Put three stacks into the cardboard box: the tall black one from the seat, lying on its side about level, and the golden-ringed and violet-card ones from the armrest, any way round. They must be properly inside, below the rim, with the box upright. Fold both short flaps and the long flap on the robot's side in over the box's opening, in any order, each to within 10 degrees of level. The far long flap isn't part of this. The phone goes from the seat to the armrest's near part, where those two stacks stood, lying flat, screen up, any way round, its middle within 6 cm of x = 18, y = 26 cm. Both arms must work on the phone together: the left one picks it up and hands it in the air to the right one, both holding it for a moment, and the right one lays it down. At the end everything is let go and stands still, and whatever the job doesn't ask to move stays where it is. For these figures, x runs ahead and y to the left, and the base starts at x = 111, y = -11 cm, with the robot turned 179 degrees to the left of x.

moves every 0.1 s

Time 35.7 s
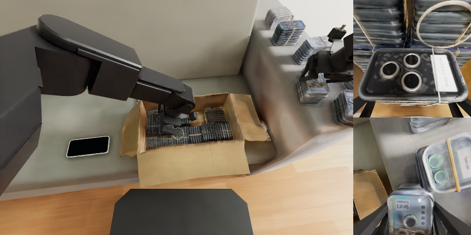C560 R610596339505596528599500483058e639540257 L485639324449586498508502400099e455542312

R502504499 L500501498
R502504499 L501501498
R502504499 L501501497
R502504499 L501501497
R499493494 L504483497501498496500
R497482489 L507464498503496494500
R484481482500498500490 L504458495504497491500
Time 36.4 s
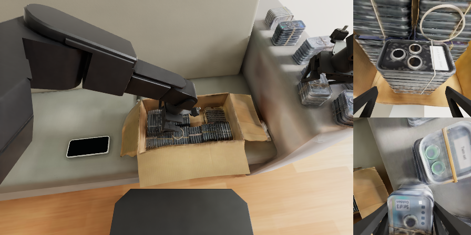C560 R610594336505597525598500480058e640539256 L487631325452588500512507401099e452538313

R474481479502496500490e505485495 L497466493505496490500
R475487486502494500490e503487499 L495482488502498493500
R474492484501494499490 L494490486502499493486
R472496480501496499490 L492492488505497491486e474490496
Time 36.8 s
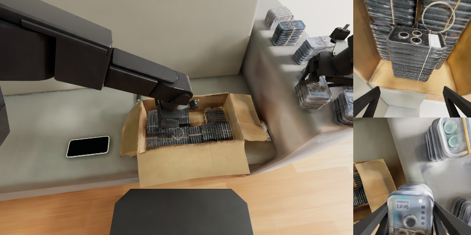C560 R602590330505596527598500482058e641536255 L486625322462592504519512402088e442532313

R464497476501493500490 L485490486504496490493e466489494
R462499476501493500490 L482490485505496491490
R462501476501493500490 L483492482505496490490
R460502477500492501490e494500514 L485493481504497490495
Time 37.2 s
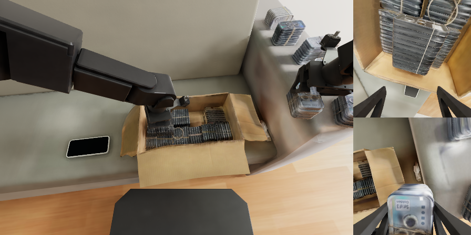C560 R591591321504596527599499486058e640537257 L480621319473596512528519406074e429530310

R458504482500492500490e490502521 L485493481504496490490
R457501488501493500490 L486492482505495489489
R458501493502493501490 L487493480504496490495
R459504496501494501490 L487495479503496490490e462512479
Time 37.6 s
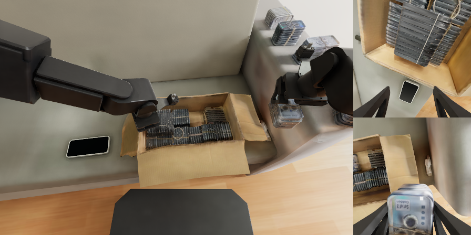C560 R577594316503596526600499491058e634540266 L474618316485597521537525410061e416530305

R461505502502495501490 L488495480504496489490e462514476
R458506504502494501490e475505535 L486496479503494489495
R460507504501495500490e473503535 L487495480504495490490
R461506505500495500490 L489495482505496490489
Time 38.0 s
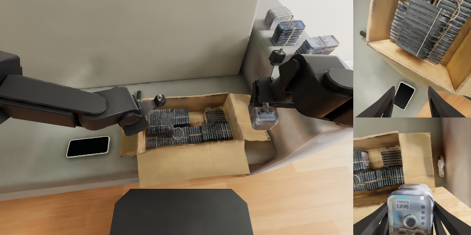C560 R562597317501596527600500496058e625544279 L469616312496596529547528416045e403534296

R461508507502496500490 L487497480504496490495e468513471
R464510509501497500490 L487500480504495490492e469515469
R465509510501497500490 L487502479504494490492
R465509511 L489500480504495490500
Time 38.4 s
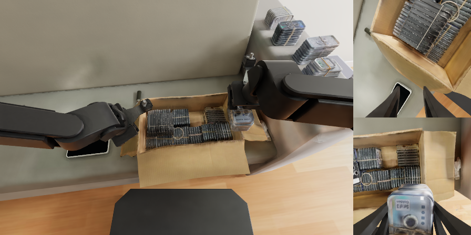C560 R547602318499597526600501500058e613549289 L464616307507592538556528422034e393539286

R464509511502498499490 L489502479504495490493
R464509511502497500490 L488504480505494491493
R465509511502497500490 L489506478504494491500
R480505508 L493503484501497494500
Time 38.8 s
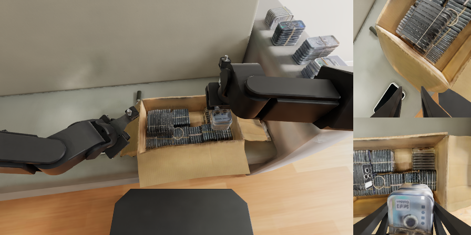C560 R534606321498596526600501504058e600553296 L460618302515587547565527429027e387543277

R479507506 L492504483501497495492
R473510507501499499490 L492503486505496492492
R464513508501497499490 L488509477503495491500e483511468
R468521504 L486507479504494491493e484510467
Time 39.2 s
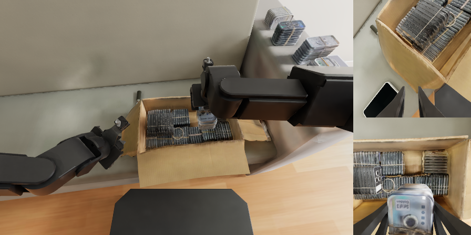C560 R523610324498596527600501506058e591556300 L457621297522581555572524435017e383546270

R478530502501498500490 L486506481505493491493
R484534499 L488505483505494492500
R491519500 L487509480506493490495
R495502504 L483511479508492488495
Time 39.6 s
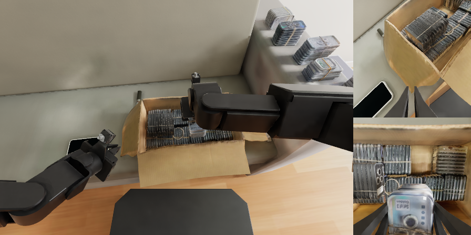C560 R518621322498597525600500508058e585565298 L455622292531568566580519443006e379551260

R498494507 L481519477506491489492
R498495506 L480522483507490490500
R498495506 L487524489507491491500
R498495506 L491525491505493492500
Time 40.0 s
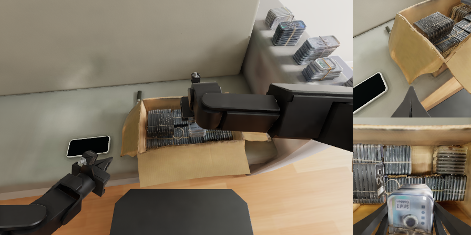C560 R518621322498597525600500508058e585565298 L450629286533554577589510455000e378557251

R498495506 L497521495505495493500
R498495506 L498517497504496495500
R498496504 L498515497503496496500
R498496503 L498512497502497497500
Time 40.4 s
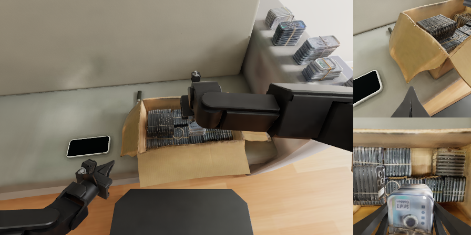C560 R518620323498596527600500507058e585565298 L449635285533546582592506460000e380562247

R499497502 L499511496501498497500
R500498501 L498509497501497497500
L499509497501497497500
L500509497502497496500
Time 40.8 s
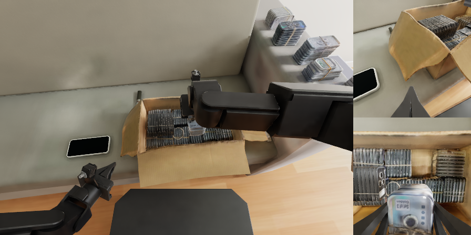C560 R518620323498596527600500507058e585564298 L450638284533541585593502463000e381565246

L499508498501498497500
L498506498
L498502499
L499500498
